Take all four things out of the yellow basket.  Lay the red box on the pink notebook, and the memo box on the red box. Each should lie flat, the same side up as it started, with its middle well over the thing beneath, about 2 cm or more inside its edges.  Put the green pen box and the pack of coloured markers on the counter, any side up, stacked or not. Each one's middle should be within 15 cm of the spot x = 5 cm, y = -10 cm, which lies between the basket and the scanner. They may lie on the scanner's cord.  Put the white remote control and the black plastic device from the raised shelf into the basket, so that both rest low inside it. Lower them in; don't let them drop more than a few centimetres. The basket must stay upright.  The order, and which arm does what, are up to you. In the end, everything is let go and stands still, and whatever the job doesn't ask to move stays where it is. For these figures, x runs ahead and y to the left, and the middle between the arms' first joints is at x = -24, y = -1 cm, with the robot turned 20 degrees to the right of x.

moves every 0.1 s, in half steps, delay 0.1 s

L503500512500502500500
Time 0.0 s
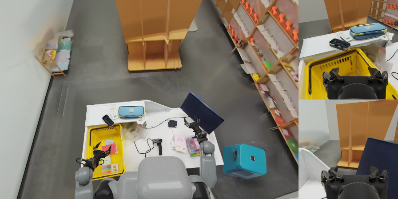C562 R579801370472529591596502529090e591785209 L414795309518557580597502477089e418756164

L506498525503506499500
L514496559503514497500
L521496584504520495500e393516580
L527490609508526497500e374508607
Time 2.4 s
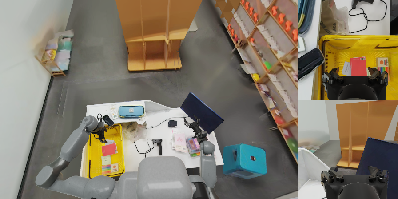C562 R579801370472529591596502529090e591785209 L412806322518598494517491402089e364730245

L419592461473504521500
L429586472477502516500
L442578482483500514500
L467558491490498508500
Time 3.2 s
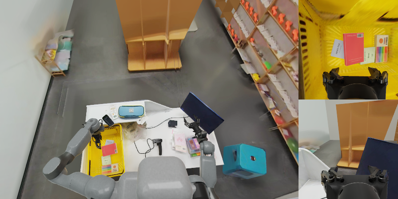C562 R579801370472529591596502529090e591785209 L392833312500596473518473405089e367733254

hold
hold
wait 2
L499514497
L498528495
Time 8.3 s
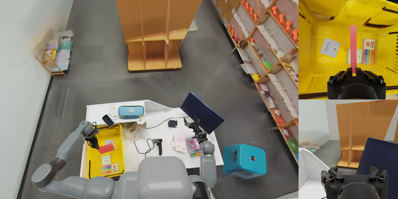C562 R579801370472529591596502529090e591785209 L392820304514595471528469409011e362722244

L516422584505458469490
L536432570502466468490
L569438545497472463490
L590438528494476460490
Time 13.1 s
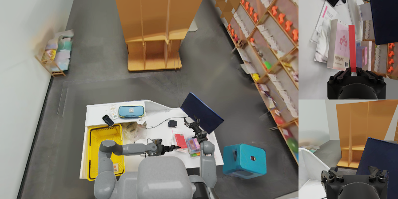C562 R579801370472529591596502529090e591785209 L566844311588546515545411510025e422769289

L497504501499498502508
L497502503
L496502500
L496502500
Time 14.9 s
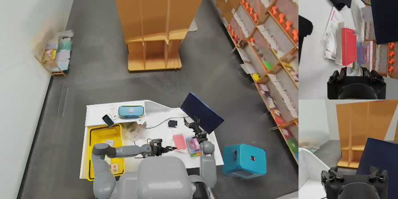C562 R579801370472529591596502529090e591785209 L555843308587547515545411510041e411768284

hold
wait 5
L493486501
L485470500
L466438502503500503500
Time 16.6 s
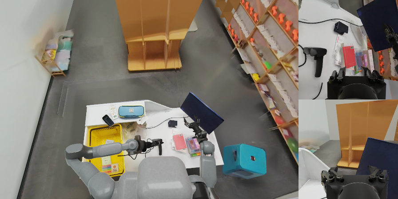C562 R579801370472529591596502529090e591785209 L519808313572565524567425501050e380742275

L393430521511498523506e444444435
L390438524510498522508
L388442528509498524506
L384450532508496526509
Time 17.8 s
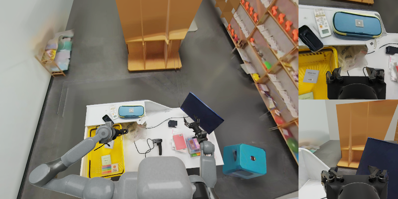C562 R579801370472529591596502529090e591785209 L444789332519592535598478502078e362718248

L388566537499490535506
L401584518499494530507
L405594511503496528500
L415606488505498522500
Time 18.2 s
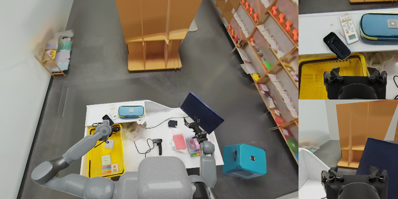C562 R579801370472529591596502529090e591785209 L424799340497593538600500507086e363719249

L423610471508500517500
L436608442512506508500
L447604423516512499500
L460600400518518490500
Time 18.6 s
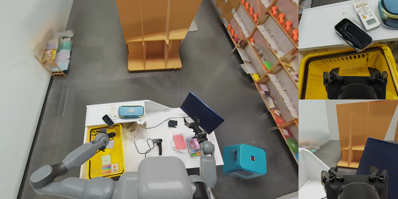C562 R579801370472529591596502529090e591785209 L407822335488586549599511505088e361718240

L471596392519520487500
L474588398514516489500
L482582410509514489500
L488560446505510494500
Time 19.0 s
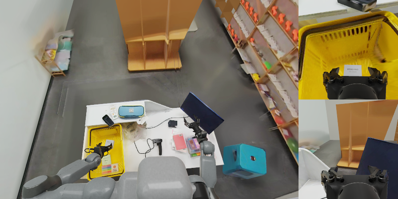C562 R579801370472529591596502529090e591785209 L403838318503578563600502493088e360712229

L487548466500504500500
L500522491
L501512489
L500504496
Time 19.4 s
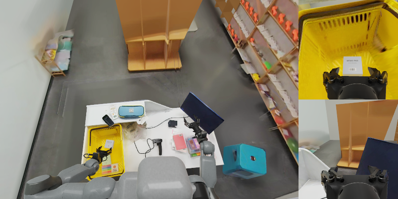C562 R579801370472529591596502529090e591785209 L401845312507576564599500490088e360713230

L500504496
L500504496
L500504496
L500504496
L500504496
L501504498
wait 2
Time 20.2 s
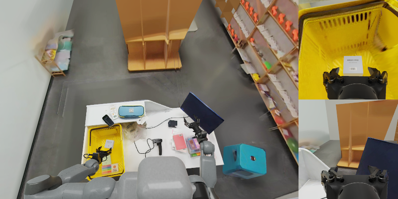C562 R579801370472529591596502529090e591785209 L401845312506576564599500490088e361714231

hold
L501512503
L501524507
L501548518
L498566528
L497564531500502500500
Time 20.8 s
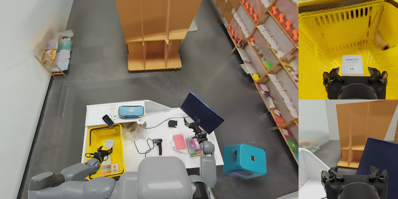C562 R579801370472529591596502529090e591785209 L402851314507576564599500489088e361717234

L496556533
L494540528
L498528523
L497512512500500500460
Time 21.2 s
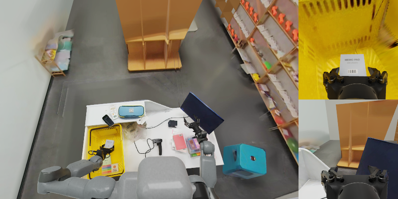C562 R579801370472529591596502529090e591785209 L402863321508576564599500488088e363727242

L497502505500500500460
L498498504500498500460
L498498504500498500460
L499498502500500500460
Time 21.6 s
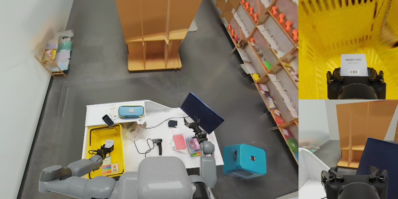C562 R579801370472529591596502529090e591785209 L402864321508577564599500488075e363728243

L499498502500500500460
L499486502
L499474502
L499452506
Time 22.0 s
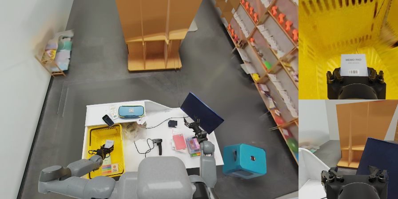C562 R579801370472529591596502529090e591785209 L402863321508577563599500488075e363727242

L503436508
L505444509
L507460508
L504478506
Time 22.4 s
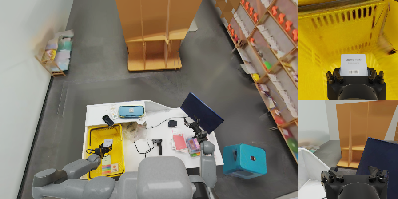C562 R579801370472529591596502529090e591785209 L402853321507577563599500489075e361721238

L499488506
L500494504
L502496505
L500496504
L500496504
L500496504
L500496504
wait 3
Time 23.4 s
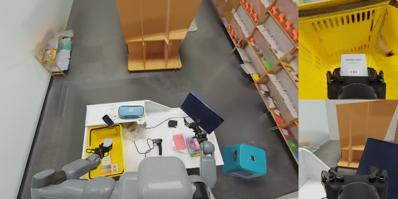C562 R579801370472529591596502529090e591785209 L402851322508577564599500488075e361720237

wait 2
L500484500499498502490
L502466501
L512430508497490512490
L517404510493482521490
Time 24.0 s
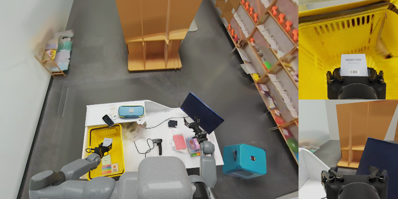C562 R579801370472529591596502529090e591785209 L401847321503578563600503491075e361718235

L548390520491482520490
L553392520490482522490
L567388526493488519490
L574386530492492516490
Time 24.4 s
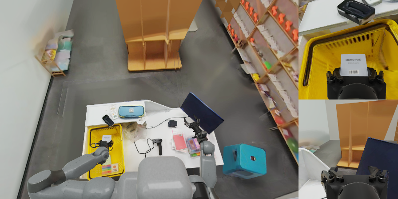C562 R579801370472529591596502529090e591785209 L404829323481581555598520505075e361717235

L583386534497502507490
L589388536501512498490e510528544
L591396533502520490490e506514525
L602404532505528485490
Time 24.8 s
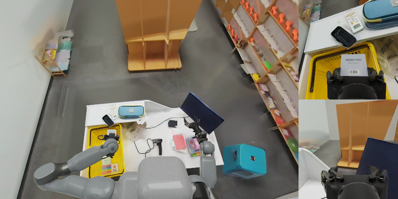C562 R579801370472529591596502529090e591785209 L419806329474582551596527504075e363722246

L610414529507534479490
L620424527509540476490
L622444517508542477490
L628460513508544477490
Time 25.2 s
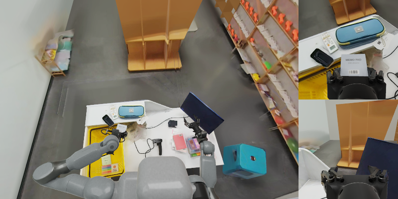C562 R579801370472529591596502529090e591785209 L442789334500582557597513481075e363722249

L635486503507544481490
L632502499506542483490
L633524489502542486490
L628536486502538490490
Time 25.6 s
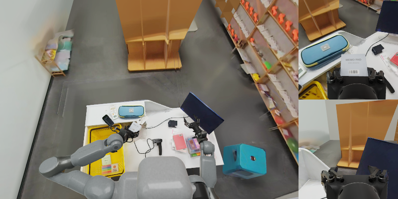C562 R579801370472529591596502529090e591785209 L474784335534575556585501447075e367726259

L629546482502536492490e543532579
L627552482502534492490e550528582
L621556485503532495490
L621560485502532496490
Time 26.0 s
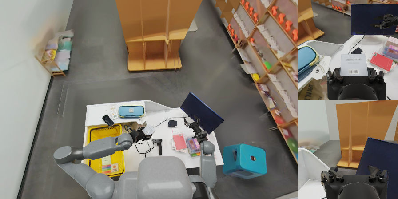C562 R579801370472529591596502529090e591785209 L498790333551571548570498429075e374733272

L622564484501530498490
L619566485500528500490e585522583
L617570485500528500490e592512582
L613572493501526503490
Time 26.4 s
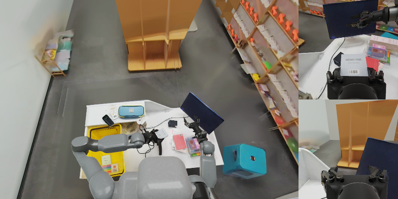C562 R579801370472529591596502529090e591785209 L524802329563569536552498414075e390741289

L610578496500524504490
L610578496501524503490
L605588498499522502490e610512548
L599592499499520502490e614512539
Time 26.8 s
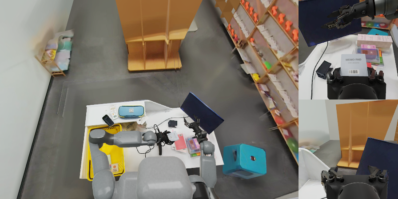C562 R579801370472529591596502529090e591785209 L551818326569569522532499405075e414745303

L579590505503516503490
L565588508502512501490
L537572501499506502490
L515556505
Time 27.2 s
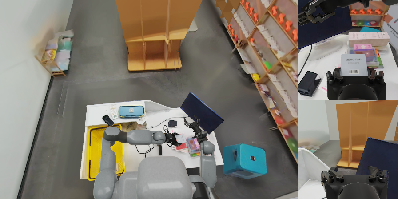C562 R579801370472529591596502529090e591785209 L567832325571569515520500402075e431749308

L505528503
L501512498
L502502496
L502502496
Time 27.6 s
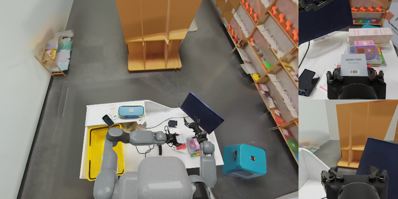C562 R579801370472529591596502529090e591785209 L569839326570570515521500402075e435751307

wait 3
L501520498500502500490
L501538498
L498548499
L498544499
L499524502500500500515e500526485
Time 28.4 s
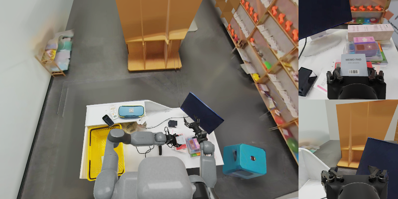C562 R579801370472529591596502529090e591785209 L569845326571569514520500402075e437754306

L497510501500500500515e495518487
L499500502498498499513
L498500504500500500505
hold
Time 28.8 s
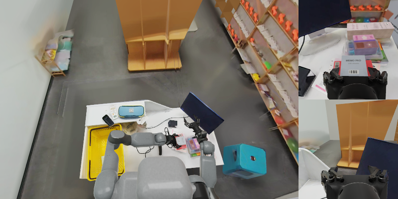C562 R579801370472529591596502529090e591785209 L569848325571569514519500402088e438757304

L497500503
hold
hold
hold
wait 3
